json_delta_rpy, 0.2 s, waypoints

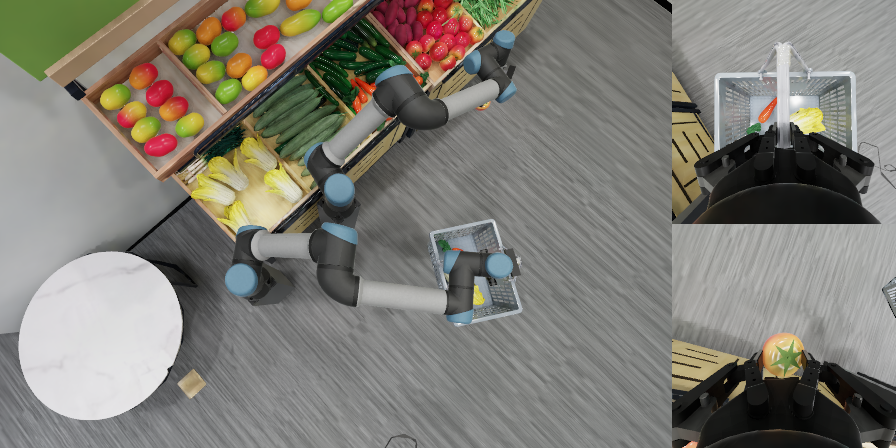R -115 -1022 404, -26 13 -96, -33 92 22, 56. L -592 -434 507, -14 -22 -96, -85 53 0, 17. Camera -286 42 1839, 15 -14 -98, -69 -72 0

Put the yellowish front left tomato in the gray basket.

{"right": {"position": {"x": -110.7, "y": 51.8, "z": 18.8}, "rotation": {"roll": -2.8, "pitch": 5.2, "yaw": -11.0}, "grip": 0.19}, "left": {"position": {"x": 0.0, "y": 0.0, "z": -0.3}, "rotation": {"roll": 0.1, "pitch": 0.0, "yaw": 0.0}, "grip": 0.00}}
